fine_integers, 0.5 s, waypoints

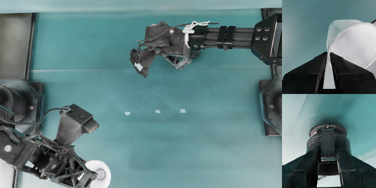R 192 -98 69, 23 -45 -86, 88 48 -1, 15. L -178 176 193, -15 -24 -96, -49 -82 28, 2. Camera -158 15 811, 26 2 -97, -1 -100 -2
19152,-9795,6924,13543,22890,-3887,1517,-17817,17568,19276,27600,-7579,-1113,191

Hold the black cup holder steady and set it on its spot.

8064,-8749,8658,5731,25602,-1590,0,-17786,17620,19363,27597,-7576,-1115,160
